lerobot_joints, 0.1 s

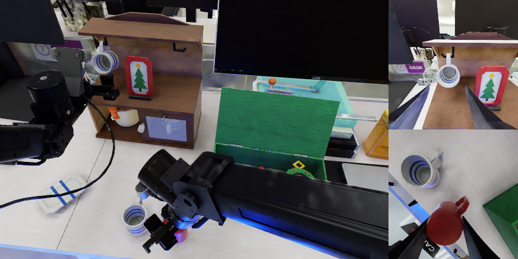R joints 61 109 82 -45 3 8, 217 60 71, 19 23 -95, 78 -62 0, 54. L joints 1 98 52 42 4 0, 510 304 219, 100 -4 -7, -4 -100 0, 72. Camera -17 -6 607, 68 8 -72, 12 -99 0
{"right_j1.pos": 60.5, "right_j2.pos": 109.3, "right_j3.pos": 82.0, "right_j4.pos": -45.3, "right_j5.pos": 3.3, "right_j6.pos": 8.0, "right_grip.pos": 61, "left_j1.pos": 1.0, "left_j2.pos": 98.3, "left_j3.pos": 52.2, "left_j4.pos": 41.9, "left_j5.pos": 3.5, "left_j6.pos": -0.1, "left_grip.pos": 82}

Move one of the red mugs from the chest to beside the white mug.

{"right_j1.pos": 60.9, "right_j2.pos": 109.5, "right_j3.pos": 81.8, "right_j4.pos": -44.7, "right_j5.pos": 3.7, "right_j6.pos": 8.5, "right_grip.pos": 50, "left_j1.pos": 1.0, "left_j2.pos": 98.3, "left_j3.pos": 52.2, "left_j4.pos": 41.9, "left_j5.pos": 3.5, "left_j6.pos": -0.1, "left_grip.pos": 82}
